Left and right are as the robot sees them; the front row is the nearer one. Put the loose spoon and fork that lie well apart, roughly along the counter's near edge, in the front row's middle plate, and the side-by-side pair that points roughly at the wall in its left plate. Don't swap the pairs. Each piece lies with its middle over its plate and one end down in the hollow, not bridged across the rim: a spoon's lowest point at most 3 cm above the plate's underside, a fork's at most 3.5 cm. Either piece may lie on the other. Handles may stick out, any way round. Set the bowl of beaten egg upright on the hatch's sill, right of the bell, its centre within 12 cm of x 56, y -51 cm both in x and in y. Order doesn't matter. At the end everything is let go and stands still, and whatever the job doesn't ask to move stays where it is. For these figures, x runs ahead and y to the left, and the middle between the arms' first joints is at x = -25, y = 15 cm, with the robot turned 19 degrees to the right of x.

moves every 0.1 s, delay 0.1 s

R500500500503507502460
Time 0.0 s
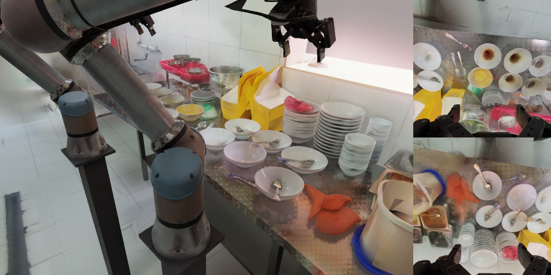C528 R563536423534589532431500572088 L435536557534588533428502570088

R500500500505514505460
R500500500508520507460
R500500500509524509490
R500500500510526509460
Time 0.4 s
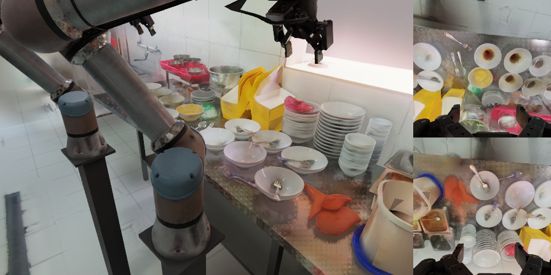C528 R563536423534589532438496578073 L435536557534588533428502570088

R500500500510527510460
R500500500508521508475
R500500500506514505477
R500500500503508503481
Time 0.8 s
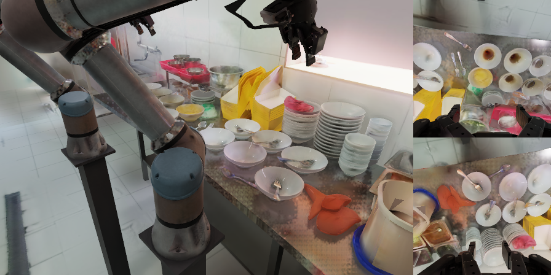C528 R563536423534589532456485589039 L435536557534588533428502570088

R500500500502504501491
hold
hold
R501501502
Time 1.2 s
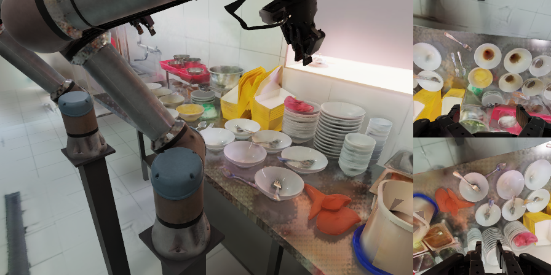C528 R563536423534589532461482590025 L435536557534588533428502570088

R503503508499497501500
R506508517498493502500
R508514530497488503500
R511521545496483504500
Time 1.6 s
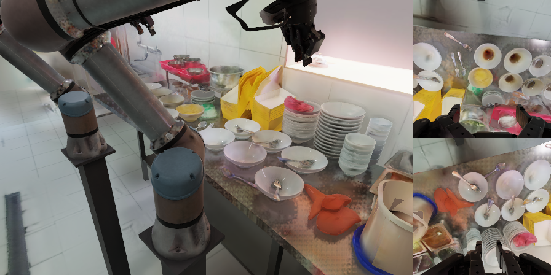C528 R564537425533589532460482590025 L435536557534588533428502570088

R510529561494478505500
R508539578493474505500
R501549595492470506500
R491560612490466506500
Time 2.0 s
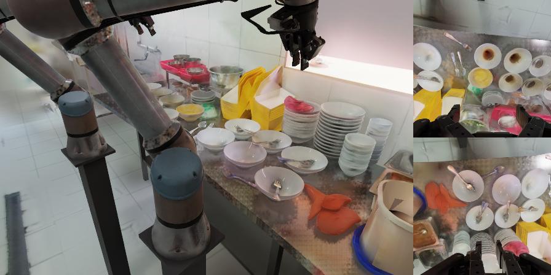C528 R566543438524591533446484583025 L435536557534588533428502570088

R490550590492473504500
R477559601491471504500
R462569610490469503500
R466557589492475502500
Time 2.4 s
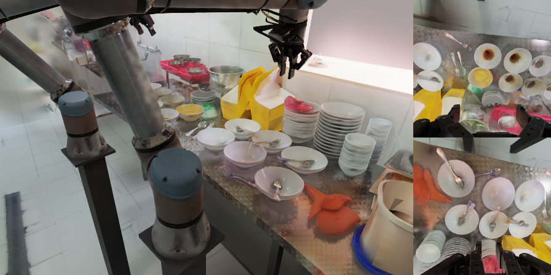C528 R564556462511594531428487568025 L435536557534588533428502570088

R449570602491471502500
R458553575493479501500
R439568588492474501500
R416583598490470500500
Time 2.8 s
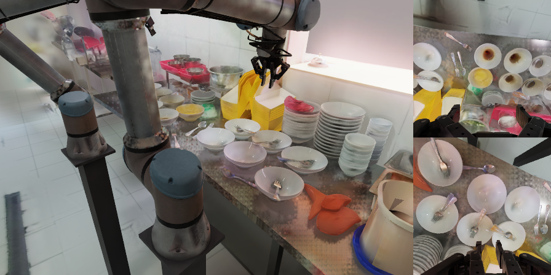C528 R554572485503597526415489551025 L435536557534588533428502570088

R428570580492475500500
R406583585491471499500
R427563560493479499500
R406576564492475498500
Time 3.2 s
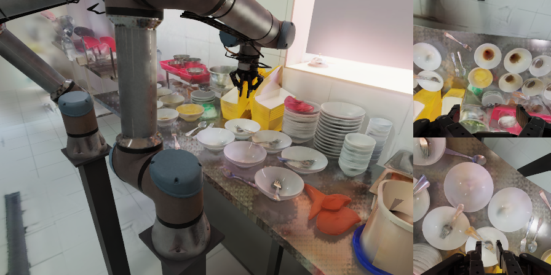C528 R536589505498598519406492532025 L435536557534588533428502570088

R427558546494481499500
R404573549493477498500
R386585547492474497500
R404571536493478497500
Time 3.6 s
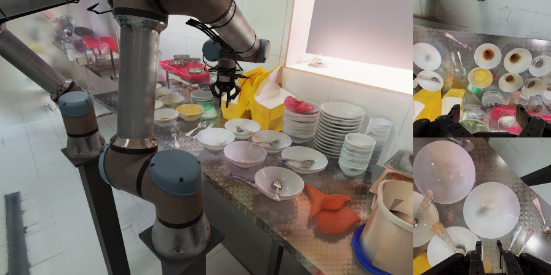C528 R516606519496599512401494515025 L435536557534588533428502570088

R392579531493477497500
R421558520495483498500
R411564516495481497500
R407567510495481497500
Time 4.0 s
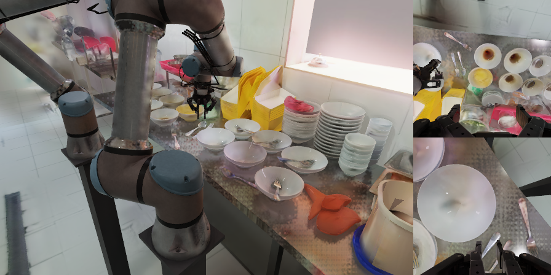C528 R492623527497600506400497497025 L435536557534588533428502570088

R405568506495480496500
R413562502495482497500
R433548499496486497500
R455532499497491498500
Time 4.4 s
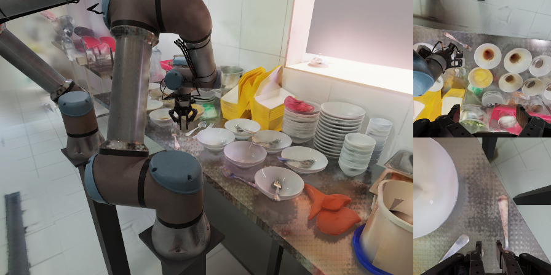C528 R470639528499600502402499482025 L435536557534588533428502570088

R474519499499494499500
R486510500499497499500
R493505500
R496503500
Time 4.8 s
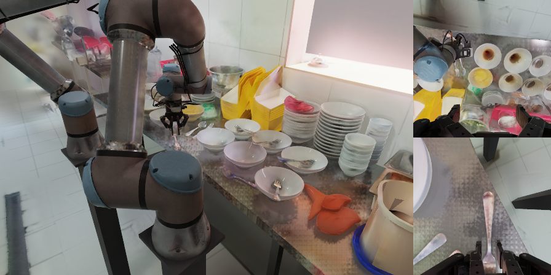C528 R462644528500600500403500477025 L435536557534588533428502570088

R498502500
R499502500
hold
hold
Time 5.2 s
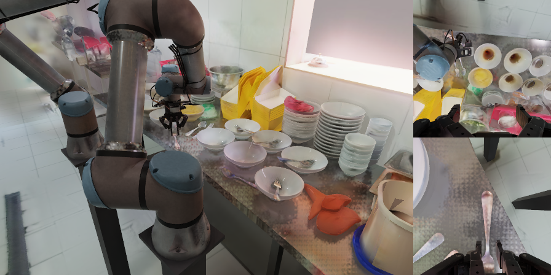C528 R461645528500600500403500476025 L435536557534588533428502570088

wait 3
R501505500
R501511500
R502517499
R502517499
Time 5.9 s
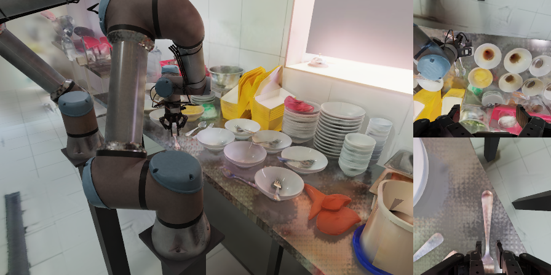C528 R461646528500600499403500476025 L435536557534588533428502570088

R502514499
R502510499
R501506499
R501503499
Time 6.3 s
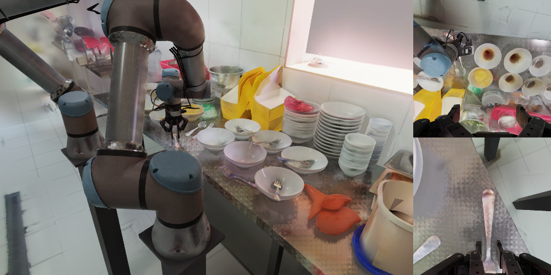C528 R462650528500600500403500476025 L435536557534588533428502570088

R501502499
hold
R500501500500500500475
R500501501500500500475
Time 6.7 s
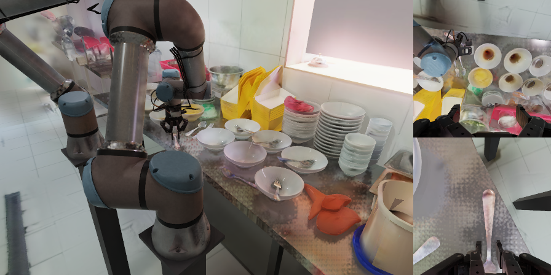C528 R462650528500600500403500476025 L435536557534588533428502570088

R500500501500500500475
hold
R500488501501500500482
R500477502501500500491
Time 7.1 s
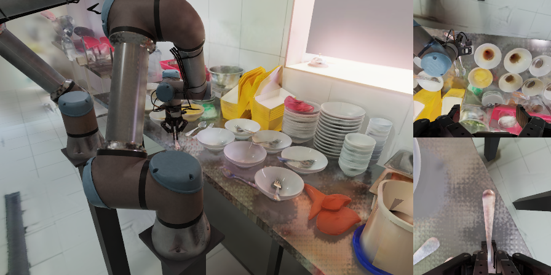C528 R462651528500600499403500476009 L435536557534588533428502570088

R500455501500499500491
R501434501500499500491
R513426491494498498491
R525423481489497497491
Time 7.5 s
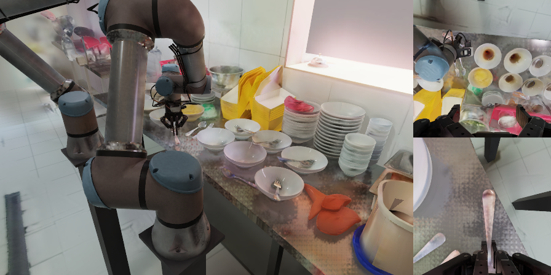C528 R462642528500600499403500475009 L435536557534588533428502570088

R539428469483495494491
R550434460478494493491
R541451466482495494491
R545454463480495494491
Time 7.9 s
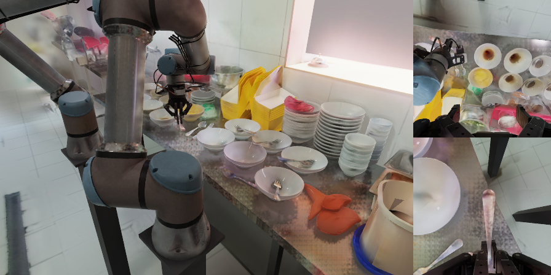C528 R470626522504599487404501472009 L435536557534588533428502570088

R548454461478494493491
R538464469483495494491
R527473478488497496491
R516483487493498498491
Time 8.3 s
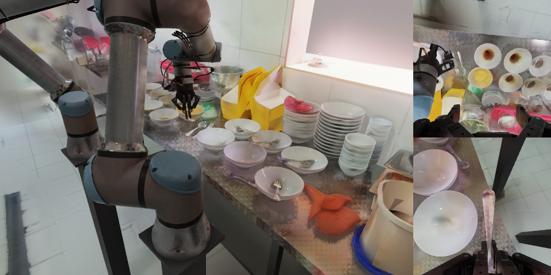C528 R480616513511595471405501468009 L435536557534588533428502570088

R508490494497499499491
R504493498
R502495499
R501496500
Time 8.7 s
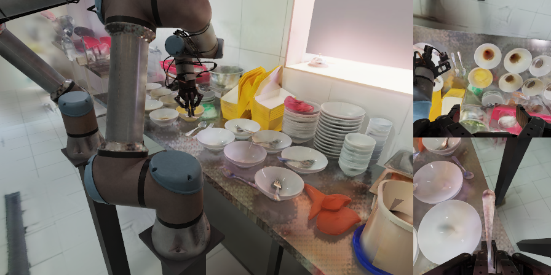C528 R483613511512593467406500467009 L435536557534588533428502570088

R500498500
hold
hold
hold
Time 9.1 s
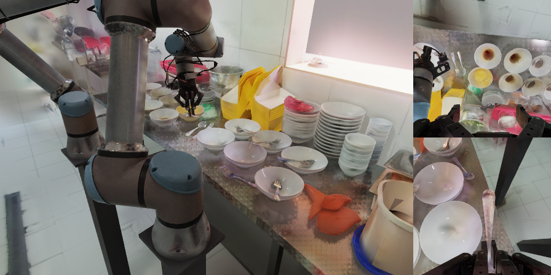C528 R484612511512594467406501467009 L435536557534588533428502570088

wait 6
R517505494
R560516476498499498491
R614531446496498497491
R606527449496498497491
R635536416494498497491
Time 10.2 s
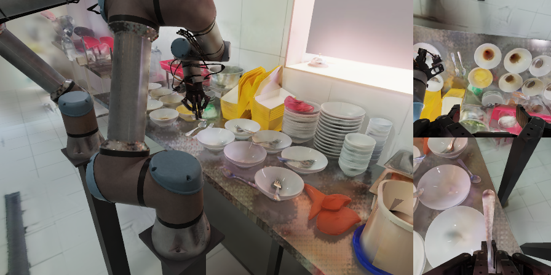C528 R495616506513593466406501466009 L435536557534588533428502570088

R602527431495499498491
R615532403493499498491
R584523423494499499491
R585525407493499499491
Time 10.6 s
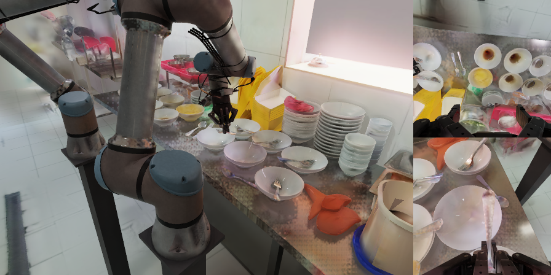C528 R524624488516591462406501465009 L435536557534588533428502570088

R568520416494499499491
R549515435495499499491
R531509457497499499491
R516504476
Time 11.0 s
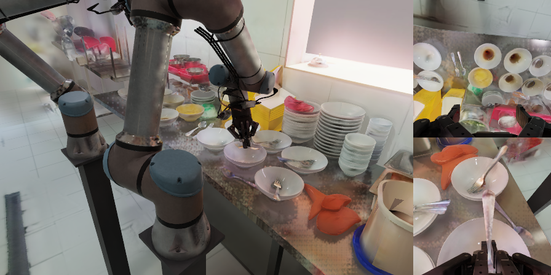C528 R541629468517589457407500464009 L435536557534588533428502570088

R508501488
R504500495
R503499498
R502499499
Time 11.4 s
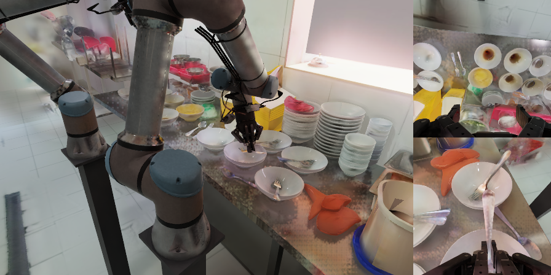C528 R543630464517588456407500463009 L435536557534588533428502570088

hold
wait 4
R499506501
R499512501
R500518501
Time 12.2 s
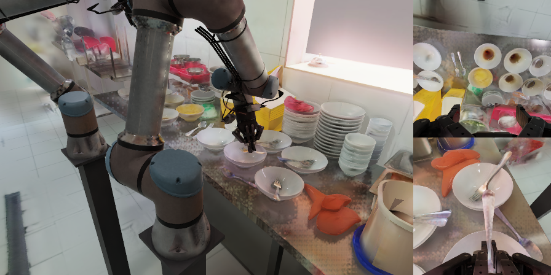C528 R544630464518588456407500463009 L435536557534588533428502570088

R499523500
R499525499
R499526499
R499522499
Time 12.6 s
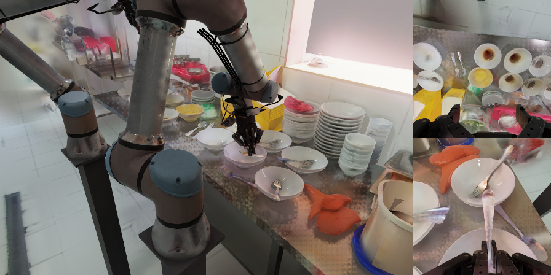C528 R544635464518588457407501463009 L435536557534588533428502570088

R499517499
R499512499
R499508499500500501514
R499506499500500501509
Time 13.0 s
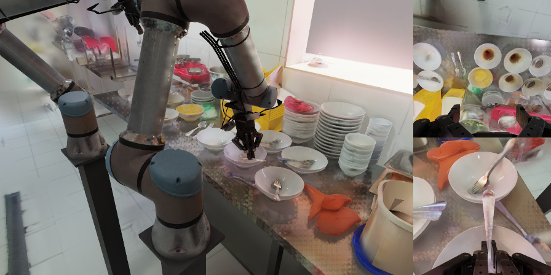C528 R544639464518588457407501463009 L435536557534588533428502570088

R499504499499500501509
R500502499499500501509
R499491498500500500509
R499479497
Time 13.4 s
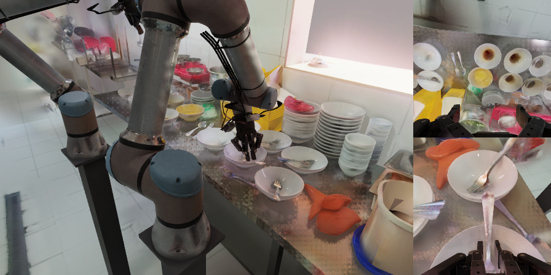C528 R544640464517588456407500463019 L435536557534588533428502570088

R495464484505497502500
R491451471510494504500
R486448455515491507500
R482447443519488509500
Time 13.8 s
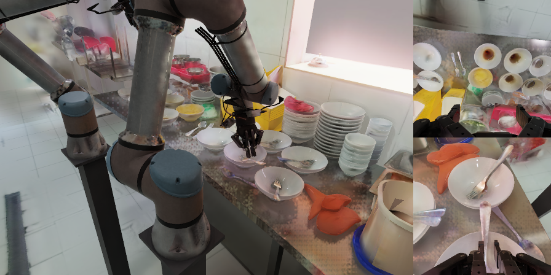C528 R543633460516590460408499461018 L435536557534588533428502570088

R485460454516490507500
R489474467512493505500
R493486482507496502500
R497493491504498501500
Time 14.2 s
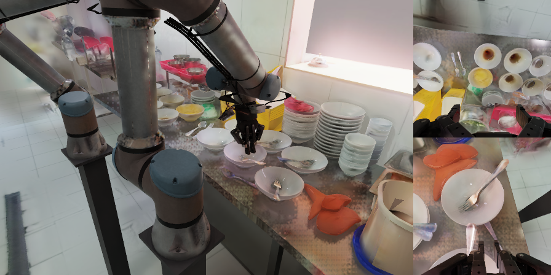C528 R539622449513595473411499454018 L435536557534588533428502570088

R499496496
R500497498
R500498499
hold
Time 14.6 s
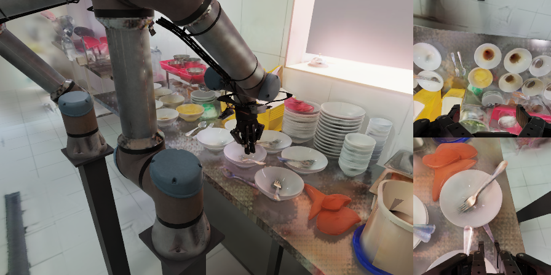C528 R539621447513596475412499453018 L435536557534588533428502570088

hold
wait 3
R500503500500499501500
R498509498501498504500
R497517495504496508500
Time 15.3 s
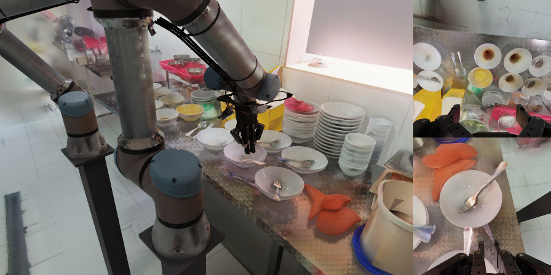C528 R539621447513596476412500453018 L435536557534588533428502570088

R494527492507493513500
R491536489511491517500
R488542488515488520500
R486545489520486522500
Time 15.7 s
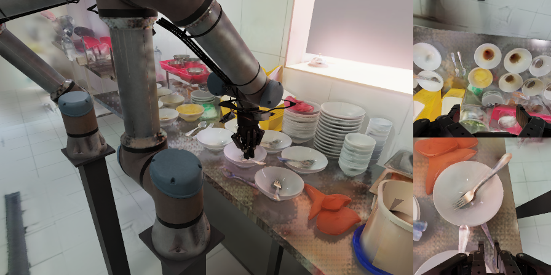C528 R538627446505598481415494448018 L435536557534588533428502570088

R485544491525485521500
R484541495529484519500
R485535499532484516500
R486528502534484512500
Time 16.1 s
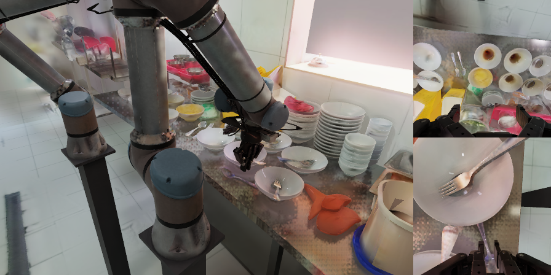C528 R534637443488599499423490437018 L435536557534588533428502570088

R489521505534485508500
R492514507532487504500
R494508507529489500500
R496504507525492498500
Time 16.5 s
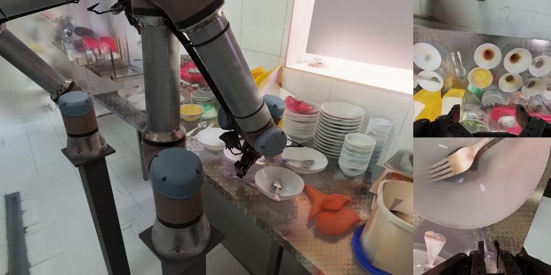C528 R531643444478595524432503427018 L435536557534588533428502570088

R498501506519494498500
R499500504512496498500
R500500502507498499500
R500500501503499499500
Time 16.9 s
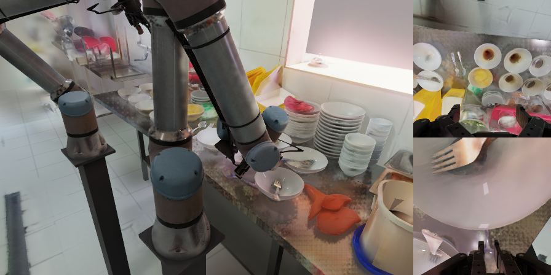C528 R531644446478589539437517424018 L435536557534588533428502570088

hold
hold
hold
hold
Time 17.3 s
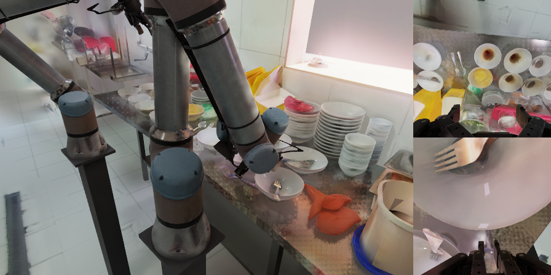C528 R531644446478589540437519424018 L435536557534588533428502570088

hold
R499506502
R499511504
R499516506
R499514505
R499511504
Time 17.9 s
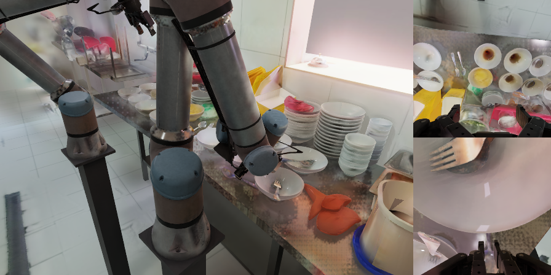C528 R531646446478589540437519424018 L435536557534588533428502570088

R499507503
R499504502
R499502501
hold
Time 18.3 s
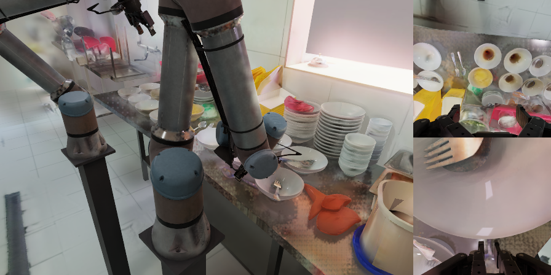C528 R531648447478589540437519424018 L435536557534588533428502570088

R499500501500500500482
R499499501500500500482
R499499501500500500482
hold
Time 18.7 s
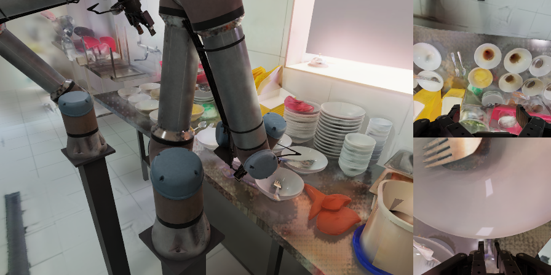C528 R530648447478589540437519424015 L435536557534588533428502570088

R492493502500500500489
R485487504500500500494
R475478507500500500494
R468472509500500500494
